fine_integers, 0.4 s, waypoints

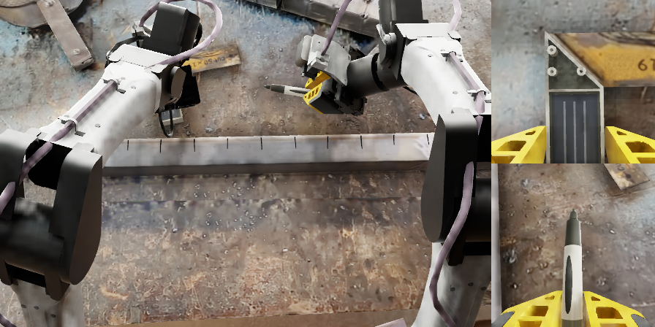R 442 -107 54, 13 69 -71, 98 -19 0, 13. L 455 132 34, 40 12 -91, 21 -98 -3, 40. Camera 15 -4 857, 36 0 -93, 0 -100 -1
44158,-10740,5426,-19540,-16048,-7976,1260,45464,13161,3406,-29816,-3115,-6453,3951

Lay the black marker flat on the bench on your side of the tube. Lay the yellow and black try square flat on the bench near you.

44063,-10746,5294,-19538,-16005,-7911,0,46220,12990,4943,-29871,-3201,-7033,0
